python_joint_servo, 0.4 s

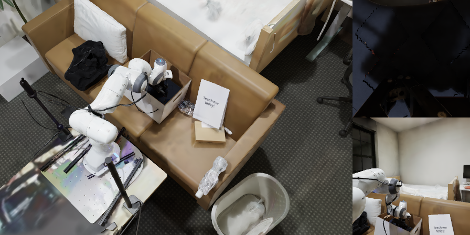R joints 13 76 2 -76 7 151 5, 634 175 95, -5 8 -100, -5 100 8, 57. Camera -217 -725 1993, 35 30 -89, 65 -76 0
arm.servo_j([0.229, 1.332, 0.040, -1.328, 0.127, 2.644, 0.093])
arm.gripper.move(0.057)

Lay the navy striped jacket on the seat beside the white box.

arm.servo_j([0.222, 1.335, 0.044, -1.317, 0.102, 2.625, 0.103])
arm.gripper.move(0.000)
